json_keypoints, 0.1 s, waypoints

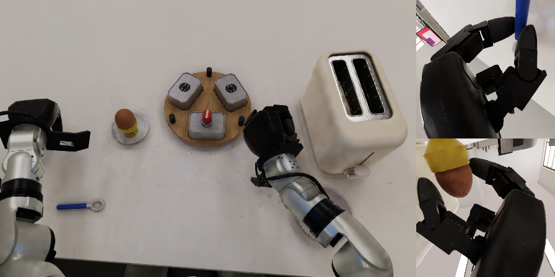R 400 -145 60, 62 -61 -50, 67 74 -7, 51, tips 2 53 133, 0 114 129, -40 44 61. L 363 358 31, -2 10 -99, -100 -9 1, 8, tips -1 -80 128, -1 -93 130, -41 -42 56. Camera 50 -8 677, 45 3 -89, 6 -100 0
{"right": {"points": [326.0, -71.9, 120.0, 376.6, -171.0, 62.8, 424.2, -118.6, 58.1], "thumb": [2.2, 53.3, 132.9], "index": [0.3, 114.0, 128.6], "middle": [-40.2, 44.5, 60.9]}, "left": {"points": [365.8, 346.3, 150.9, 349.4, 356.8, 31.6, 377.3, 359.2, 31.3], "thumb": [-0.6, -80.3, 127.5], "index": [-0.8, -92.9, 130.4], "middle": [-40.8, -41.8, 55.8]}}

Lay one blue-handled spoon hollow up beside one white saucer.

{"right": {"points": [326.3, -72.3, 120.9, 374.3, -174.1, 63.6, 426.8, -116.1, 58.2], "thumb": [2.3, 53.7, 132.9], "index": [0.5, 113.4, 128.6]}, "left": {"points": [363.8, 345.2, 165.1, 354.0, 355.7, 45.5, 373.9, 357.4, 45.7], "thumb": [-0.6, -80.2, 127.6], "index": [-0.8, -93.1, 130.5]}}
